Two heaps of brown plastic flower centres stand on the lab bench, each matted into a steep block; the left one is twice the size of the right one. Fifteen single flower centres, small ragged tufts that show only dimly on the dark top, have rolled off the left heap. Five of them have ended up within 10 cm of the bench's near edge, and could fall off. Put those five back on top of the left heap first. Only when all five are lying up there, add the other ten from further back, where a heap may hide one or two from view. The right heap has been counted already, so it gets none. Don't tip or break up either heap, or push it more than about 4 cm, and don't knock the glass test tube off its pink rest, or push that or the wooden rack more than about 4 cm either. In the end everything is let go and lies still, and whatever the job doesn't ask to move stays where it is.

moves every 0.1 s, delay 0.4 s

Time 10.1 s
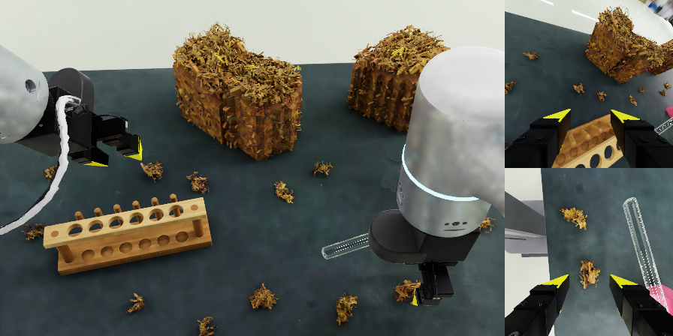C549 R556667337500600501499499600057e629524275 L453639371530589534595470494053e370526268

R502504499499500500460e506505503 L541526441488497510500
R501502500500500500460e507505502 L538533442488498510500
R500501500500500500477 L535537443488497510500
R501500500500500500483 L527531455491499508500
R501500500500500500483 L520524467494501506500
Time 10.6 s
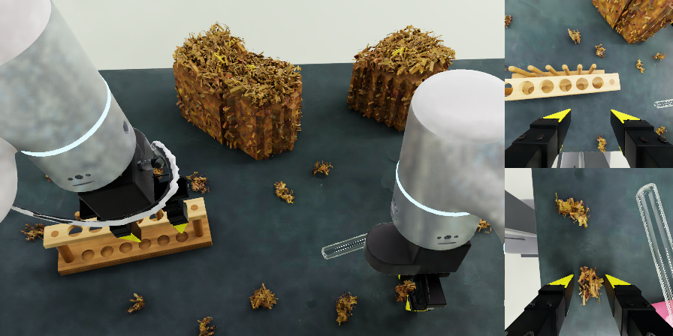C549 R556672337500600500498500600023e627526279 L469647342511599513598487513053e383518267

R499489502500501500483 L510513483497500503500
R498478504 L504506493
R486460521503503501490e507496488 L501501498
R476449535504505502490e500495491
R467449550505506503490
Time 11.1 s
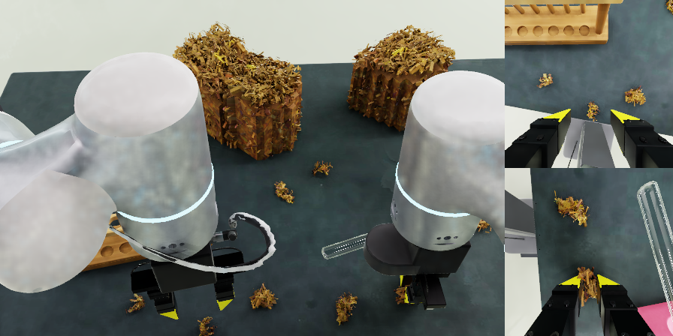C549 R557672336501600498500502600018e628527279 L480659324500600500598500519053e397517274

R463453558506507503490
R462461560505509502490
R462465560505509501490
R461468561505509501490
R461470560504509501490
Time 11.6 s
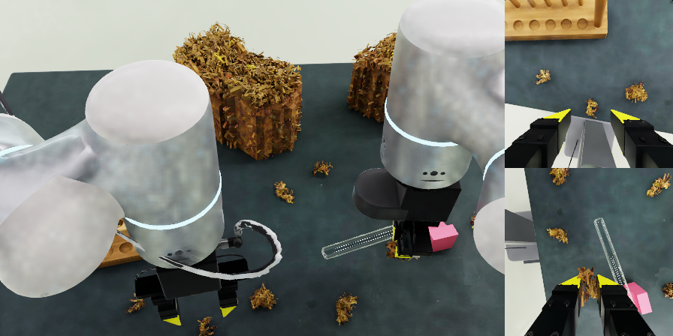C549 R549653352499600502510498599018e625525278 L480660323500600500598500518053e399517275

R461472561504509502490
R461473562505510502490
R462474561504510502490
R462476561504510502490
R463478561504510502490
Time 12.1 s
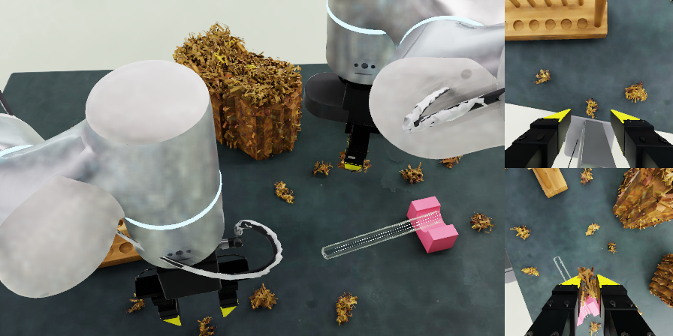C549 R533638381497600508528493596018e606526288 L481660323500600500598500518053e399516274

R464480559504510502490
R471487545503508502490
R478492532502505501490
R489498516
R494500507
